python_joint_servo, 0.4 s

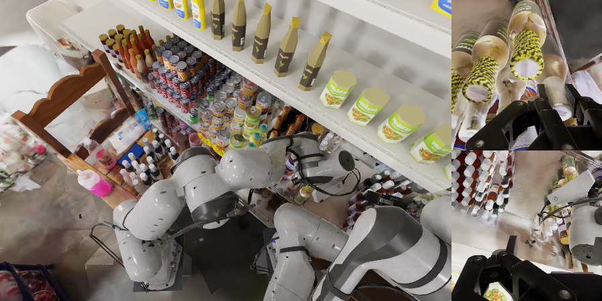R joints -33 -90 -15 -138 -11 76 -22, 39 -431 664, 42 -22 -88, 37 93 -5, 89. L joints -66 34 -7 -91 20 117 -107, 257 -335 268, 19 17 -97, -40 91 8, 29. Camera -127 13 1275, 48 -3 -88, -4 -100 1
right.servo_j([-0.575, -1.570, -0.254, -2.401, -0.184, 1.333, -0.377])
right.gripper.move(0.089)
left.servo_j([-1.148, 0.592, -0.123, -1.586, 0.341, 2.039, -1.860])
left.gripper.move(0.029)

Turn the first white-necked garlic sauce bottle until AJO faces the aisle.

left.servo_j([-1.141, 0.616, -0.131, -1.524, 0.308, 1.983, -1.851])
left.gripper.move(0.000)
